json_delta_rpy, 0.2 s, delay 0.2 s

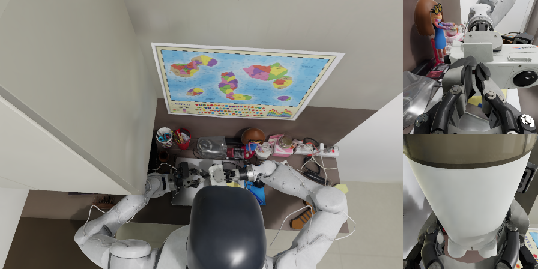R 348 -18 160, -20 97 -9, -1 9 100, 76. L 353 19 184, 23 -97 9, -97 -22 2, 0. Camera 68 41 1277, 41 1 -91, 6 -100 1

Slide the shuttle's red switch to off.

{"right": {"position": {"x": 0.2, "y": -0.3, "z": -0.1}, "grip": 0.30}, "left": {"position": {"x": -0.2, "y": -0.6, "z": -4.3}}}
